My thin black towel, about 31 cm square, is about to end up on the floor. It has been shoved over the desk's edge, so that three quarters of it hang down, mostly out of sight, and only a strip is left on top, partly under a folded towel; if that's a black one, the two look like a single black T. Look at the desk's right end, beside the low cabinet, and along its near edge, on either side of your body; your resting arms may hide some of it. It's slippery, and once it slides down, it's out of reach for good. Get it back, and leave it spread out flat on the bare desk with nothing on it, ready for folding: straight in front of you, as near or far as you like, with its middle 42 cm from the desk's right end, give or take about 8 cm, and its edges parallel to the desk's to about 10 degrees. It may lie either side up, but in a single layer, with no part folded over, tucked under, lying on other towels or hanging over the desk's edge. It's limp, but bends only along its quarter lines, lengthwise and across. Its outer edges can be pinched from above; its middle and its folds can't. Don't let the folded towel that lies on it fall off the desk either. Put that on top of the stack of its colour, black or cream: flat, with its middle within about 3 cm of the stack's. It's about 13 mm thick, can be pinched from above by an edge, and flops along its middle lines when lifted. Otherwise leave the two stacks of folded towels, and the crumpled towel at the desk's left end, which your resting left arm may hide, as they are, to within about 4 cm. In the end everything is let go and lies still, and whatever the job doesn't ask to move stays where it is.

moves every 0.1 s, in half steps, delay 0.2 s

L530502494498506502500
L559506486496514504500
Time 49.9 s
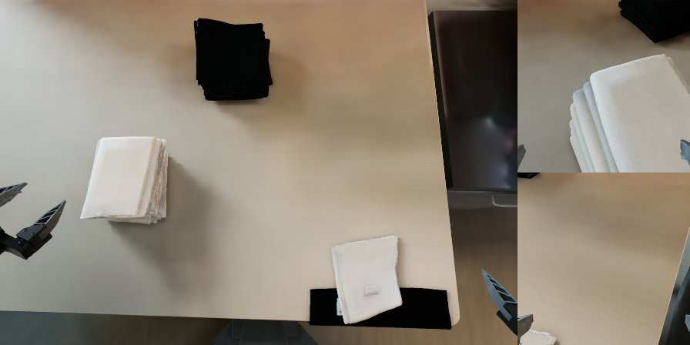C578 R603627237470559575593500537082e600559121 L404627266531559574592501461083e398584142

L575508481496518504500
L573508481496516504491
L573508483496516504491
L575508483496518502495
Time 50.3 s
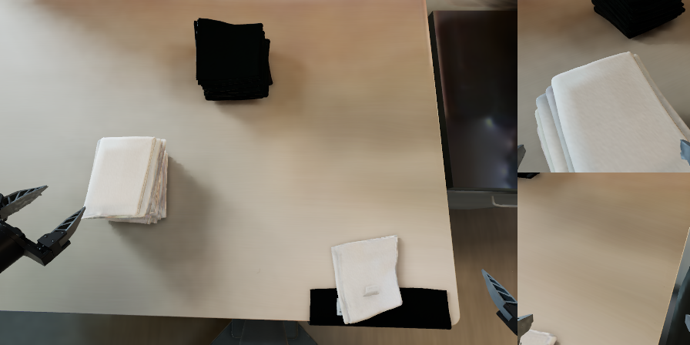C578 R603627237470559575593500537082e600559121 L415628263536561570588503453081e398583141

L575508481494518502495
L573508481494516504500
L573506483496518504500
L575506481496518504495
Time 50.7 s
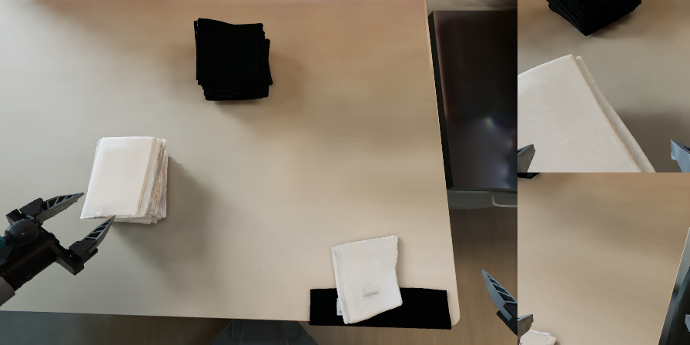C578 R603627237470559575593500537082e600559121 L429629260542565564582503443071e397582141

L573506483496516504495
L575506483496518504500
L575506483496518504495
L575504483496518504495
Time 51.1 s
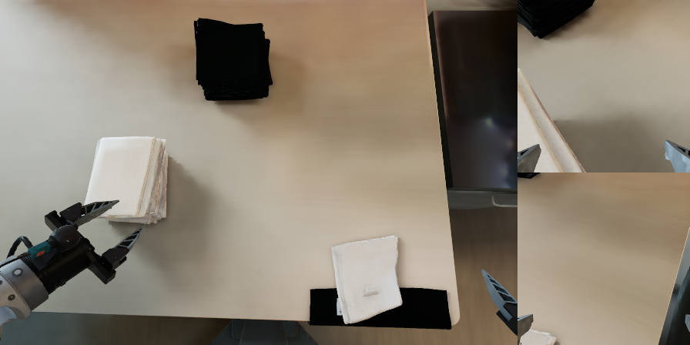C578 R603627237470559575593500537082e600559121 L444631256547568557575504434066e395580145

L575504483496518504500
L575504483496518504495
L575504483496518504495
L573504483498518504500
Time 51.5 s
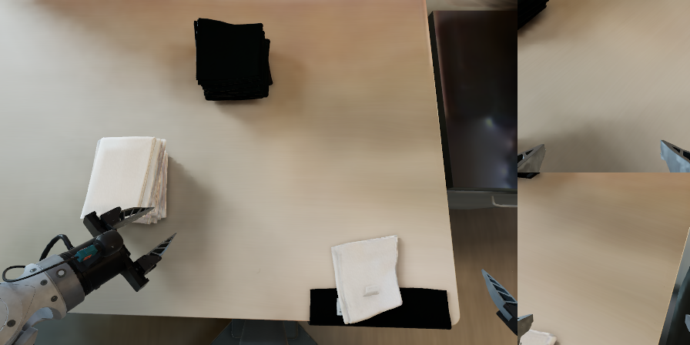C578 R603627237470559575593500537082e600559121 L459632253551571549566504425060e391580152

L573504483498518504495
L573504483496518504495
L575500483498518504500e501520566
L573500487498518504495e510530563
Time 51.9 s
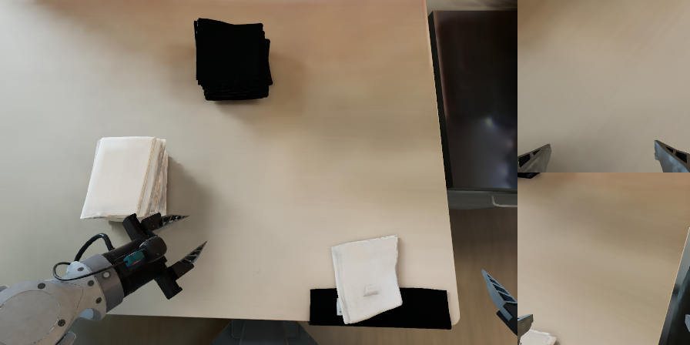C578 R603627237470559575593500537082e600559121 L472634249553573542558504419055e389580162

L573502485496518504495
L577498489498516502500
L579498487498516500495
L577500485498518500495e527526572
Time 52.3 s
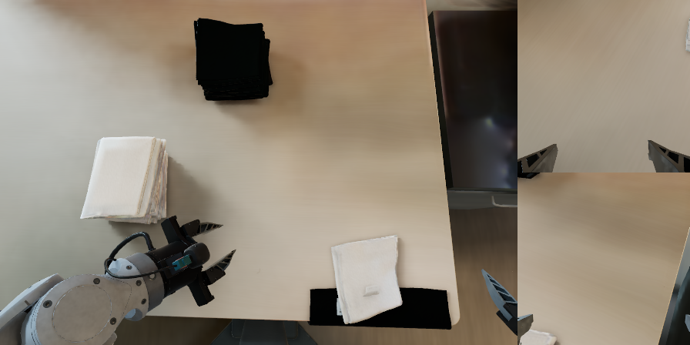C578 R603627237470559575593500537082e600559121 L486635246555577533547504412048e391587174

L575502485498518502500e513490599
L569504487498518506495
L569504489498518506495
L565502489498516504500
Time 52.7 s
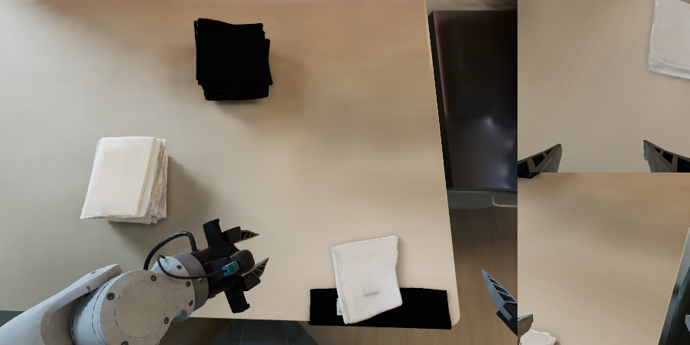C578 R603627237470559575593500537082e600559121 L503636241557579523536502407042e397592191

L542502493500512504500
L534502496500510504500
L536502494498508502500
L534500494500508502500
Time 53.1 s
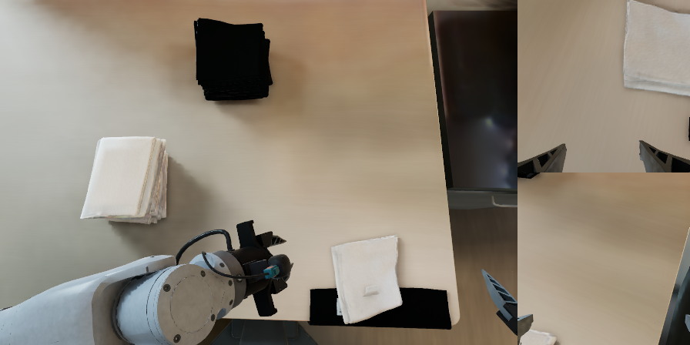C578 R603627237470559575593500537082e600559121 L514637239557581516526501404039e403589207

L528502494500506502500
L522502496500506502500
L518502497
L514502497500504500500e510480527
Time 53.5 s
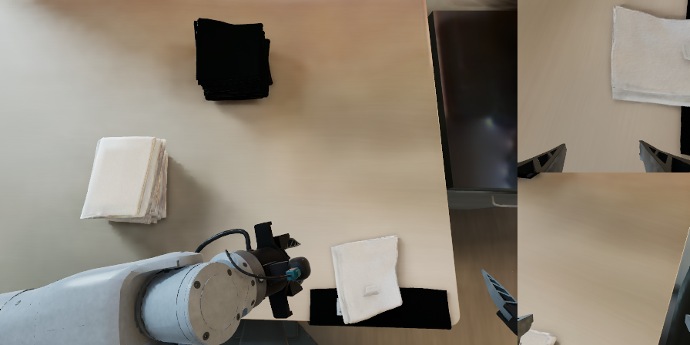C578 R603627237470559575593500537082e600559121 L520637238556581513522501402039e407588214

L512502497e508474528
L510500501500502502500
L512500499500504502500
L514500497e512480525
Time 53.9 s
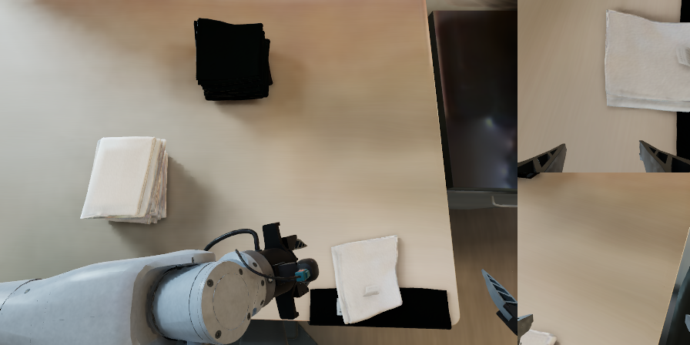C578 R603627237470559575593500537082e600559121 L523638237557582512520500402039e409585219

L508502497e505480520
hold
hold
hold
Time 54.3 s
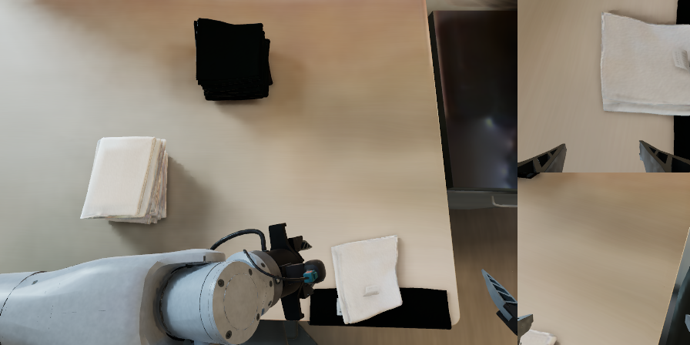C578 R603627237470559575593500537082e600559121 L524638237556582511518500402039e411583222

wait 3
R498510494498490496495 L508506501
R495520486493480492495 L516512503
R495524486493480490500 L518516501e518488523
R495524486493480490494 L518518501e518480527
R493526484491478491494 L516516505
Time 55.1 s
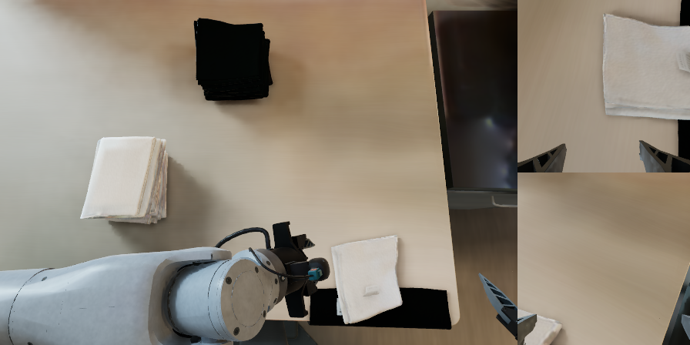C578 R602629236466561571589497545078e602558123 L527639237556582511518500402039e413583223

R493526486493478490500 L518514503
R493524486493478490493 L520516501
R493526484491476491494 L520518501e522482525
R495524486493478490500 L518516499e522476527
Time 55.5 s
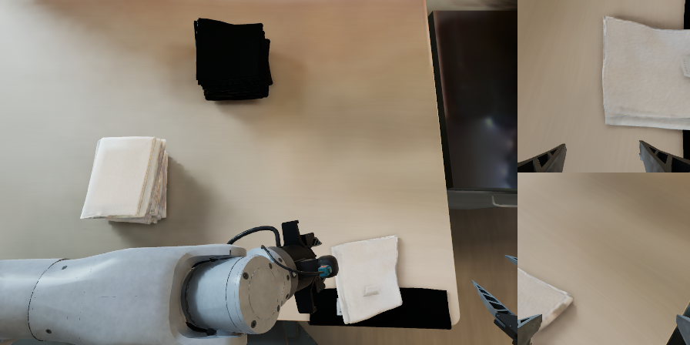C578 R601634233460567562581493559071e605556127 L530642238556582511518501402039e417581227

R495524486493478490494 L514516505
R493524484491478491494 L518516503
R493524486493478492500 L518516501
R493524486493478492493 L520516499e523490516
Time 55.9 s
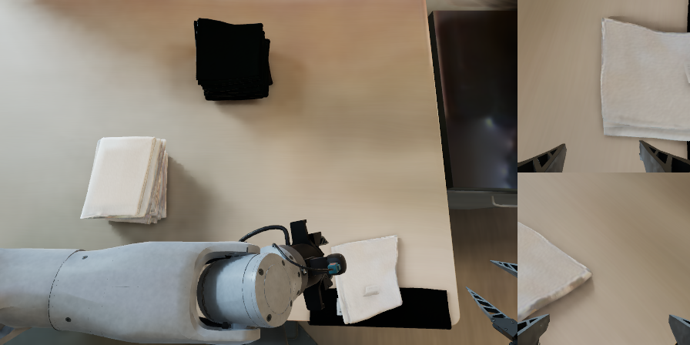C578 R600639230456572553571491570064e608555130 L534645238556582511518501402039e420579231

R495526484491478491494 L520518501e525486520
R493524486493478490500 L516516503
R493524484493478490493 L516516503
R493524482491478491493 L520516501
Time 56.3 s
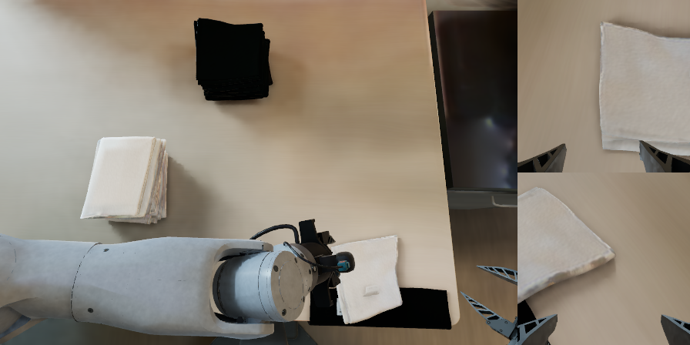C578 R598644227453578541557491582056e612554136 L538649239556582511518501402039e426579234

R493524484491478493500 L520516499
R493524486493478492494 L520518499e525496510
R493526484493476490494 L518518501e525496510
R493524484491478491500 L516516503
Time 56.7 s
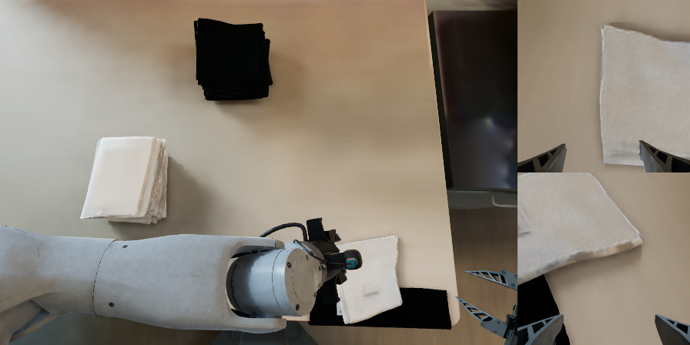C578 R597649224453583530543492590048e615553141 L542652239556582511518500402039e430580235

R493524484491478491494 L518514503
R493526482493478490494 L520516499
R491524485493478492500 L518518499
R493522486493480492494 L516518499
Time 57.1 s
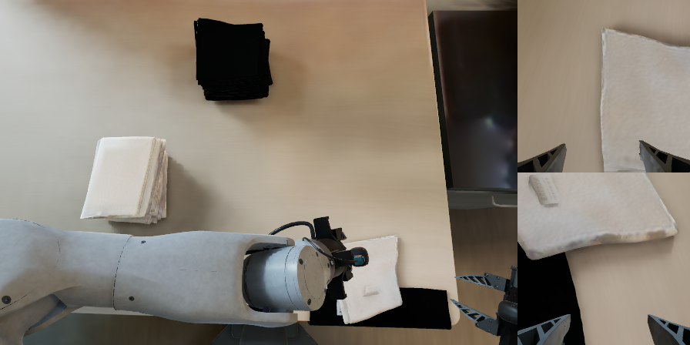C578 R596654221456588518527494596040e617553146 L546655240556582511518501402039e434580236

R493520486493482492494 L512516499
R493518486494482494500 L512516497
R493516488494484494500 L510516497
R495510492496490496500 L506510496
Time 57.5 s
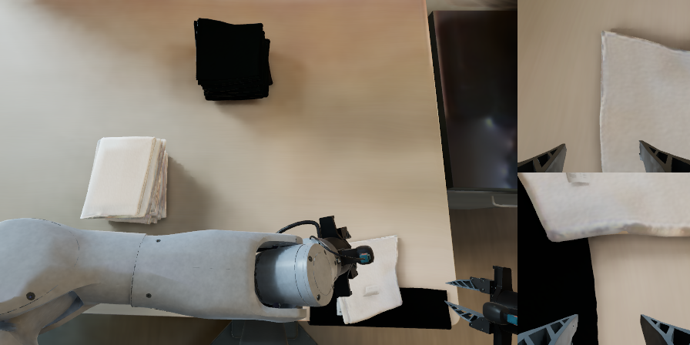C578 R595658218459591509513497599033e619553151 L549658241556582511518501402039e438582236

R498510494 L504506498
R498514496 L504506498
R500516496498496498500 L502508498
R500514496 L502508496
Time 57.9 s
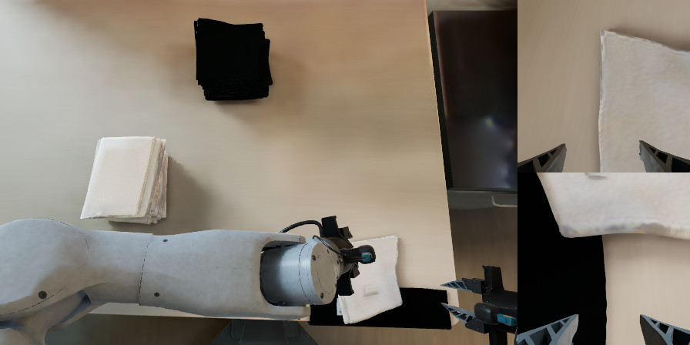C578 R594660217461592504507498600033e620553154 L550660241556582511518501402039e439583236

R500512498 L502506498
R500510498 L502504498
R500510498500498498500 L502504498
R500510498 L502506496
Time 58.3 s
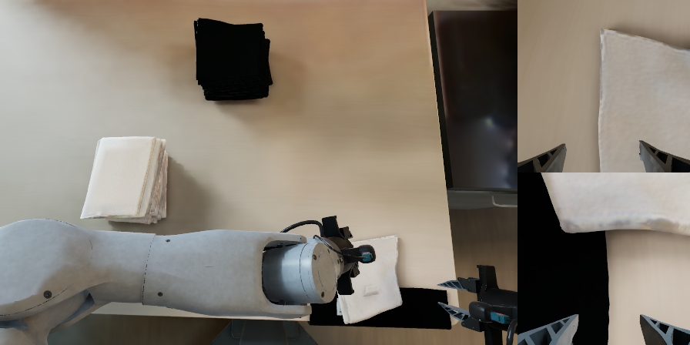C578 R594663216461592503506499600033e620553156 L550661241556582511518501402039e440583236

R500510496498498500500 L502506496
R500510496 L502506496
R500510498500498500500 L502504498
R500510498500496498500 L502506498
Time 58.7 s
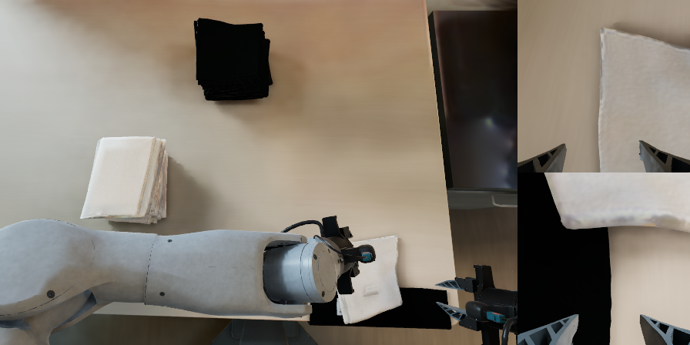C578 R594665216462592502505499600033e621553157 L551662241556582511518501402039e440584236

R500510498 L502506498
R500510498 L502506496
R502510496 L502504496
R500508498498498500500 L502504498
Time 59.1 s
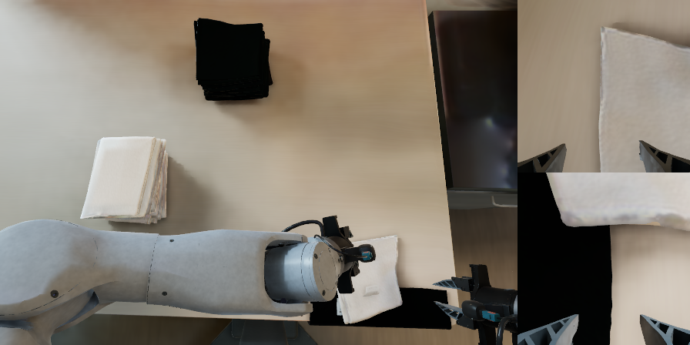C578 R594666216462593502503499600033e621553159 L551662241556582511518501402039e441584236

R500506498 L502504498
hold
L500502496
hold
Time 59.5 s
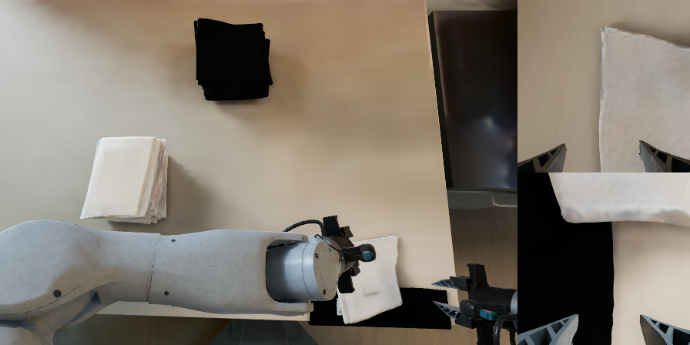C578 R594668216462593501502500600033e621553161 L551663241556582511518501402039e441584236

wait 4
R498500500 L502502500
R496502500 L504506500
R494504498 L504508500
R494504498 L504508500
R494504498 L504506502
R494504500 L506506502
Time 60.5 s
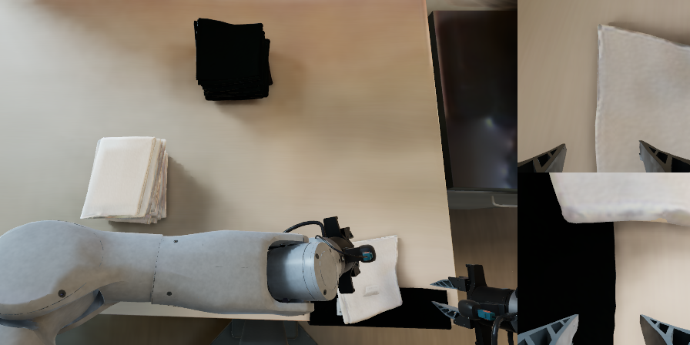C578 R594668216462593501502500600033e621553161 L552664241556582511518501402039e442585236

R494504498 L506508502
R494504498 L506508500
R494504498 L504508500
R494504500 L504506500
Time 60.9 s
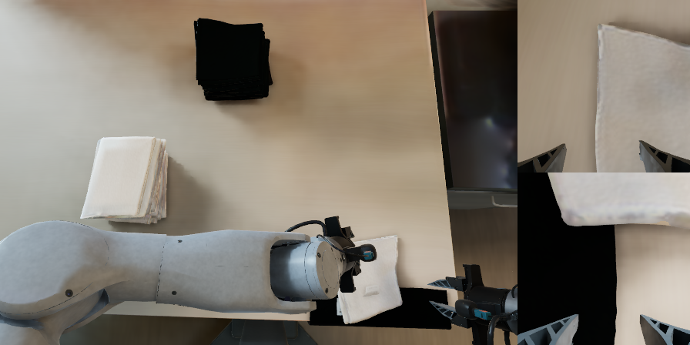C578 R593669215462593501502500600033e622553162 L553665241556582511518501402039e443585236

R494504500 L504508502
R494504500 L506508502
R494504498 L506508502
R494504498 L506506500
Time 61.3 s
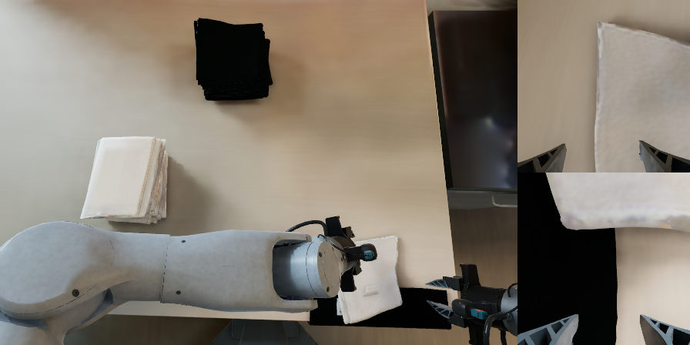C578 R592670215462593501502500600033e622553163 L553667241556582511518501402039e444586235

R496506500 L504508500
R496508500 L502508500
R500508500 L500508500
R500508498 L500508500
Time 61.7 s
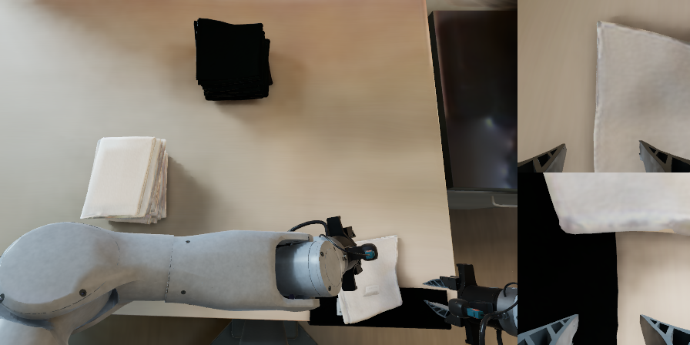C578 R591671215462593501502500600033e622554164 L554668241556582511518501402039e445587235

R500506500 L500506500
R500506500 L500506502
R500506500 L502508502
R500508498 L502510500
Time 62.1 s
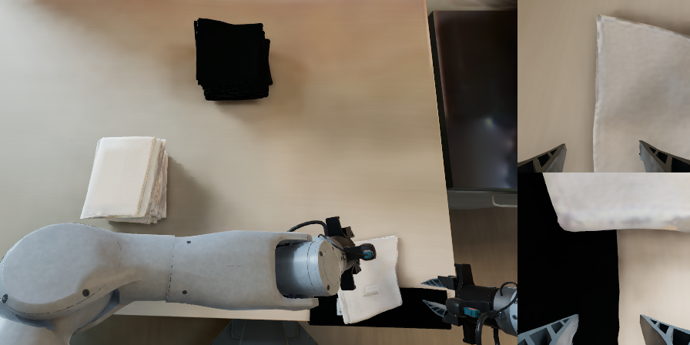C578 R591673215462593501502500600033e622554165 L554670241556582511518501402039e445587235

R500508500 L502508498
R500506500 L500506500
R500506500 L500506500
R500508500 L500508500
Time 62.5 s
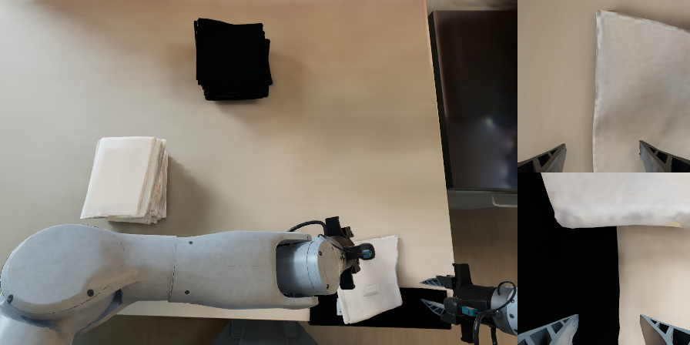C578 R591674215462593501502500600033e622554167 L554671241556582511518501402039e446588235

R500508500 L502508500
R500500500 L500500500
R500500500 L500500500
hold
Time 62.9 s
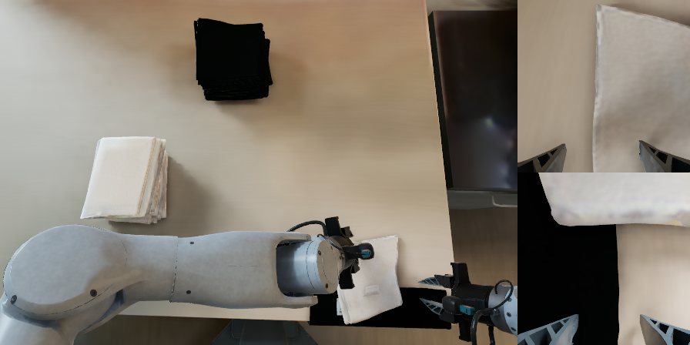C578 R591675216462593501502500600033e622554168 L554672241556582511518501402039e446588235

hold
R500500500500500500467 L498502502500500500462
R500500500500500500467 L500500502500500500462
R500500502500500500482 L500500502500500500477
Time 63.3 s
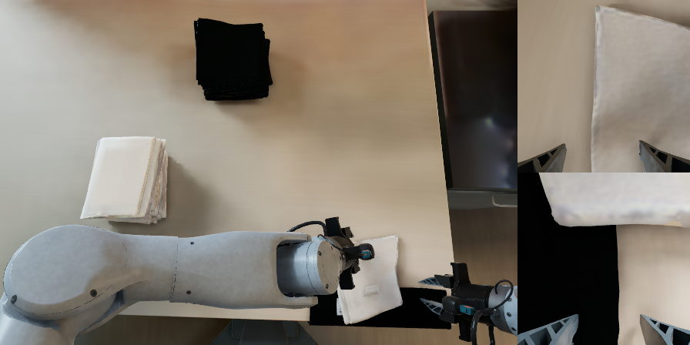C578 R591675215462593501502500600026e622554168 L554672241556582511518500402031e446588235

R500500504502500500492 L500500502500500500492
R500500504502500500492 L500500500500500500492
R500500504502500500492 L500500500500500500492
R500500504
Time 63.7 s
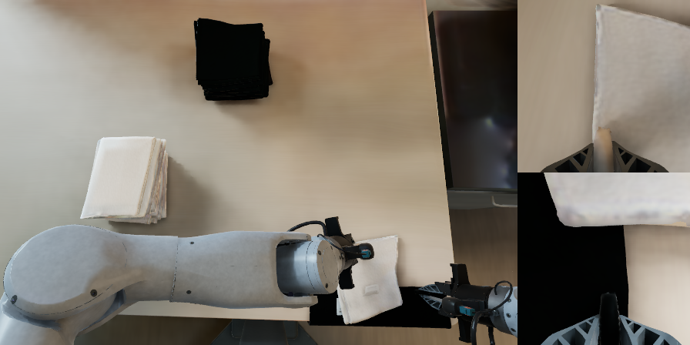C578 R591675215462592500502501600009e622554168 L554673241556582511518500402009e446588235

R500498504
R500498504
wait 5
L486488503
L474478504
L455462511500502502492
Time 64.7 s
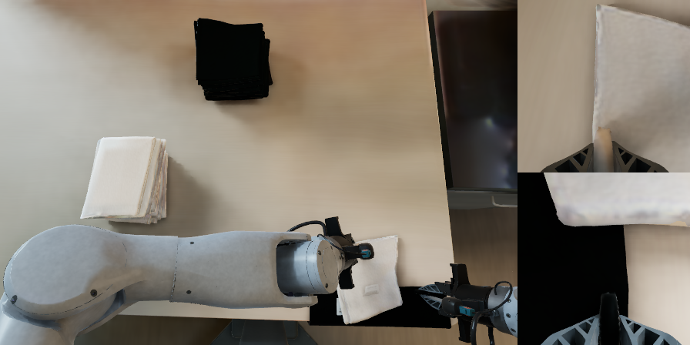C578 R591675215462593500502500600009e622554168 L554672241556582511518500402009e445587235

L443448514
L431434521502502502492
L423430519
L417424524504502502492e413452486
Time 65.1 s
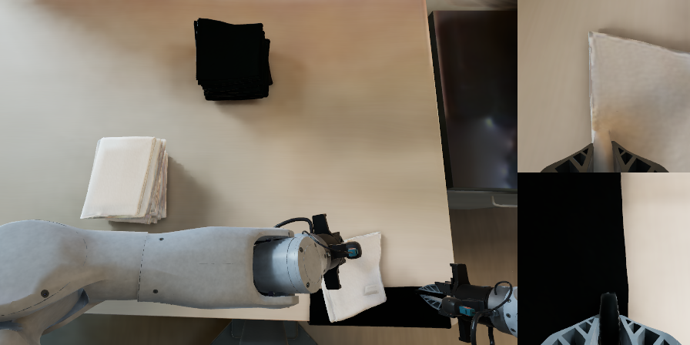C578 R591675215462593500502500600009e622554168 L544664242555583509516500401009e436582236

L415424522504504502492e412450478
L419424522502502502492
L417426524502502502492
L419424524502502502492
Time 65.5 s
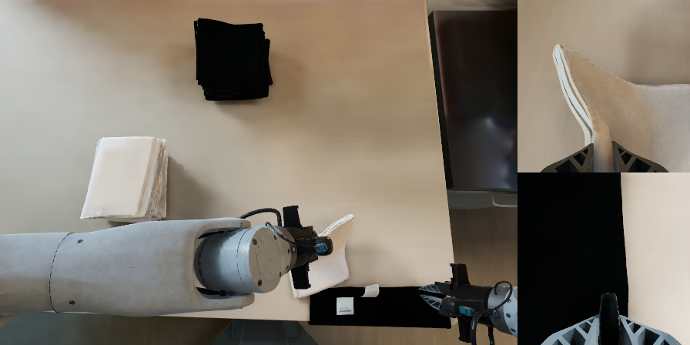C578 R591675215462593500502500600009e622554168 L530652244554584508513501401009e421573234

L415426524504502504492
L417424524
L417426524504502502492
L417428522
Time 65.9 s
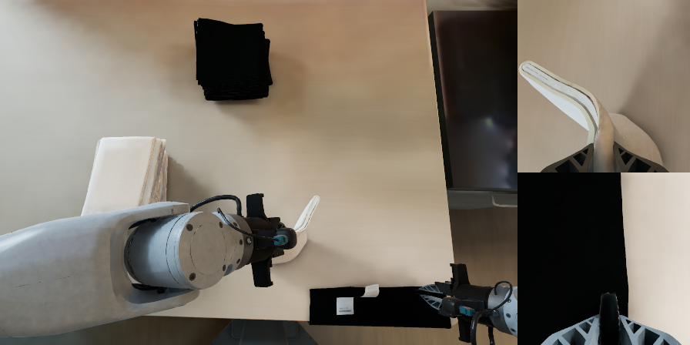C578 R591675215462593500502500600009e622554168 L513637248553585507510502401009e406560227

L417428522502500504492
L417428522502502504492
L417426524
L417426524504500502492
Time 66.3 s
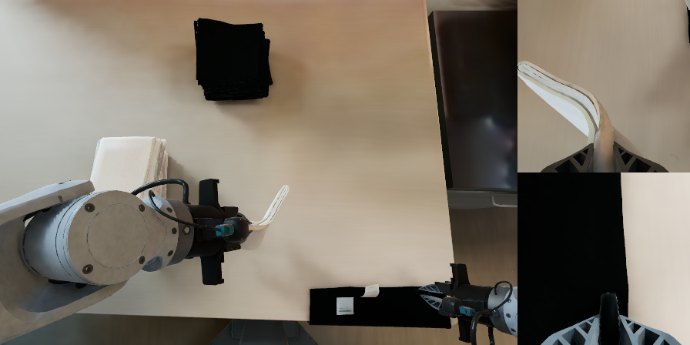C578 R591675215462593500502500600009e622554168 L496623251551586506508502400009e395550215

L418426526506500502492
L419426524504502502492
L417426524
L429436523504500502492
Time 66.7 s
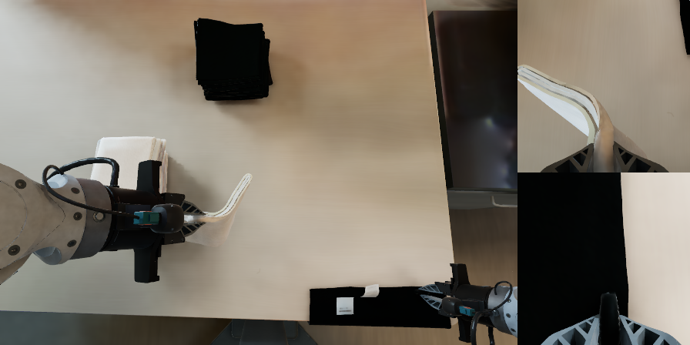C578 R591675215462593500502500600009e622554168 L478607254549587505504503400009e388545201

L443446520
L461460513
L471470512504500500492
L484484507
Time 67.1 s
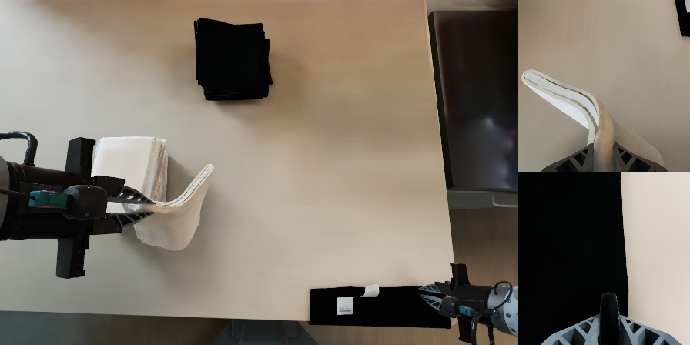C578 R591675215462593500502500600009e622554168 L465597257548588505503504400009e385543194

L494492504
L498496500
hold
hold
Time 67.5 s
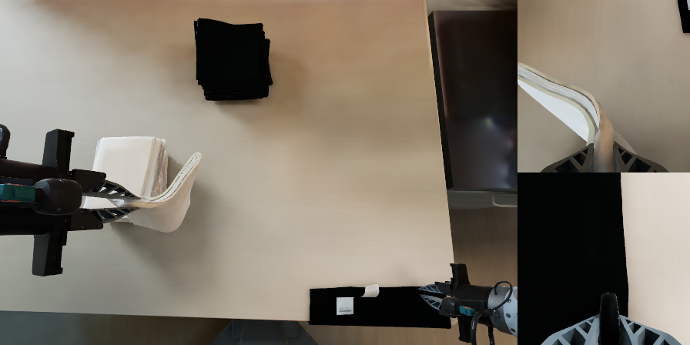C578 R591675215462593500502500600009e622554168 L461593258548588506503505400009e385543193

hold
hold
hold
hold
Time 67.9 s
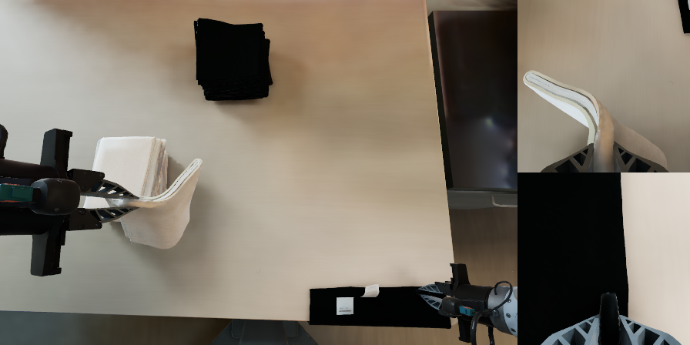C578 R591675215462593500502500600009e622554168 L461593258548587506503505400009e385544193

hold
R499494514 L492500503
R496488524 L482500503
R492484533 L474500506500500502492
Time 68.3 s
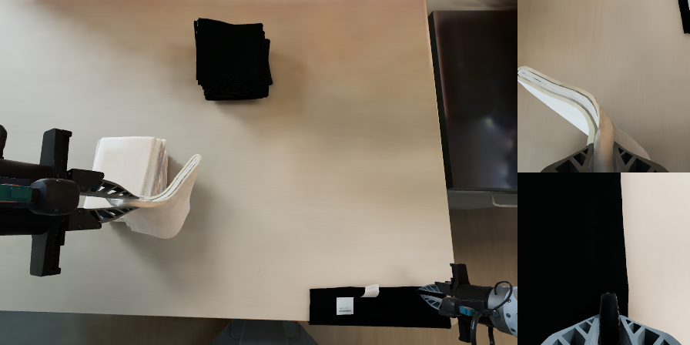C578 R591675215462593500502501600009e622554168 L461593258548587506503505400009e385544192

R491480541 L474500506
R489478547 L478502506
R484480553508500501492 L476502506500500500492
R479482552508500499492 L474502506500502502492
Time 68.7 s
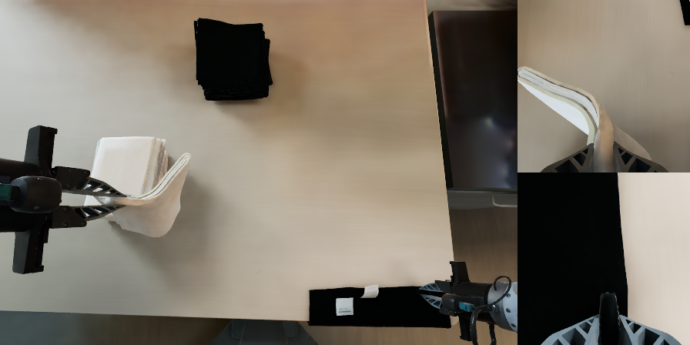C578 R590674216463593497502504600009e622554169 L457592259547588506502506400009e384544191

R478490524 L472502506
R478490524 L472502506
R483492517 L480502505
R479494515 L482502505498500500492
